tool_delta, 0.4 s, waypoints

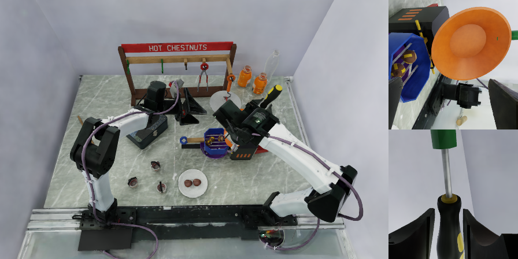R 249 612 471, 48 46 74, -77 -18 61, 26. L 43 760 527, 95 25 20, 29 -95 -16, 88. Camera 953, 3 85 52, 100 -3 0

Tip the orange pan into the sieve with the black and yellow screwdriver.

R493515488498488489474 L500500500500500500501
